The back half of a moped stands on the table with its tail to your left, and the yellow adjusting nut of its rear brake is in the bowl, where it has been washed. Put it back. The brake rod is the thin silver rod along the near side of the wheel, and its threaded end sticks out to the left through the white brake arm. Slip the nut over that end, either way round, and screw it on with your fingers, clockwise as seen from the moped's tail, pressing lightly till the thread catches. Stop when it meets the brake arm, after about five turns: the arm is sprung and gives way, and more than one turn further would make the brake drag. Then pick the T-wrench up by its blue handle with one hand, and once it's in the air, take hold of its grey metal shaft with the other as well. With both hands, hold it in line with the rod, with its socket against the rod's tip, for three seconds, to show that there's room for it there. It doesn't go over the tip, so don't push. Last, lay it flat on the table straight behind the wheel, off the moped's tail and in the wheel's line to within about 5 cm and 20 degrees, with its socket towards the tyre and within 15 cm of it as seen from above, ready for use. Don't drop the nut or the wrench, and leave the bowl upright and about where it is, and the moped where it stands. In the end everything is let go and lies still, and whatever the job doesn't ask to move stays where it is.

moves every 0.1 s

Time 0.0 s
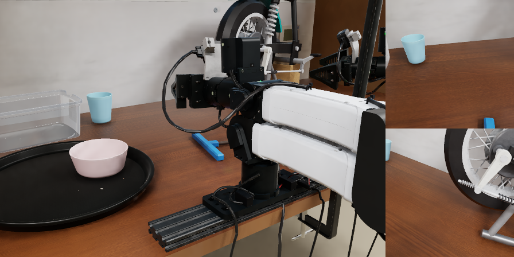C518 R585538498416508554551479583095 L501541446453511588588505547095

L494500497492498501460
L488501495485497502460
L483495493480496504463
L482485494480498506480
L482484495479500506491
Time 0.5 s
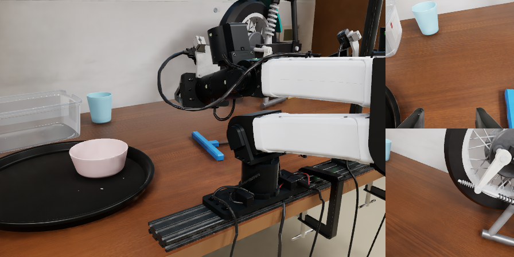C518 R585538498416508554551479583095 L495545442448534578585515550036

L481486496479501506500
L480487497479503505500
L478488497479504504500
L476489497479505502500
L475490497479506501500
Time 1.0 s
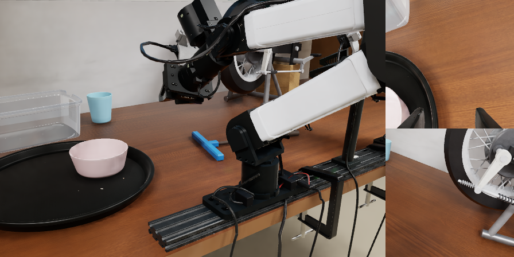C518 R585538498416508554551479583095 L487547438449561561586528543036

L473491497480507500500
L470493497480508499500
L468496496481509497500
L467498496482509495500
L466501494483510493500
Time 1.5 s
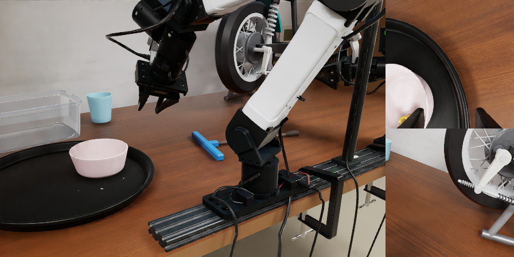C518 R585538498416508554551479583095 L476551433463584540592527530036

L464502494485511492500
L464505492488511491500
L464508491490512490500
L468509490492511490500
L471508493495511492500
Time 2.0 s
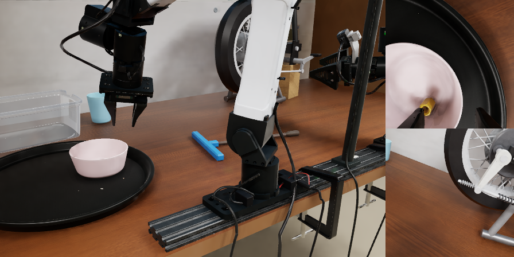C518 R585538498416508554551479583095 L464557427484596524598512517036

L475506495497510494500
L482501499500507497500
L484501499501506497500
L486501499501505497500
L485503498501504496500
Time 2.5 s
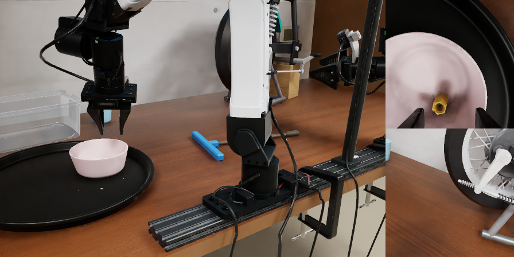C518 R585538498416508554551479583095 L459561424493598520599505511036

L487502499501504497500
L487501499502503498500
L488500500502503498500
L488501500502503497500
L488501500502503497500
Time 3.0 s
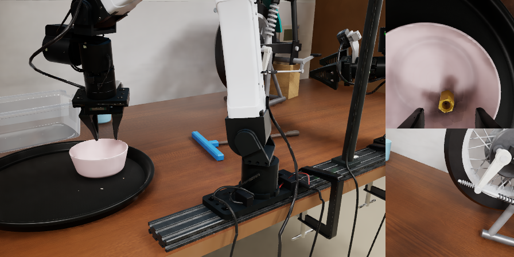C518 R585538498416508554551479583095 L457563422498598518600500508036

L490500501502502499500
L491498502502502500500
L493497503503502501500
L492497503503501501500
L493497503
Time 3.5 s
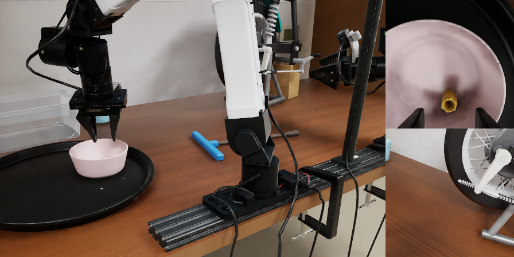C518 R585538498416508554551479583095 L456563422500598518600499507036

L494497503
L495498503
L497499502
L498499501
hold
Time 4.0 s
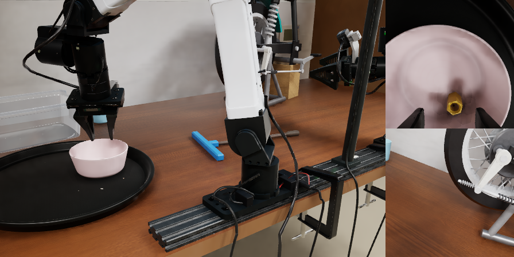C518 R585538498416508554551479583095 L454563422499598520600499507036

hold
hold
hold
L501503498497493498492
L501506496495485496492
L502508494493479495500
